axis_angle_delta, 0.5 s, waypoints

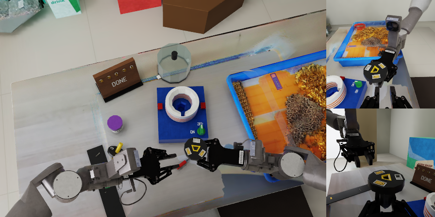R 313 -111 163, 44 90 1, 90 -44 0, 20. L 295 -44 221, -6 -95 -30, -100 7 -3, 20. Camera 160 26 985, 34 -11 -93, -31 -95 0

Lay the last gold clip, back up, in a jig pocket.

right position: 1.4 -0.2 -0.4; rotation: 0.02 0.02 -1.00 10.5; gripper: 0.0
left position: -1.2 4.3 -3.4; rotation: 0.67 -0.25 -0.70 21.2; gripper: 2.1
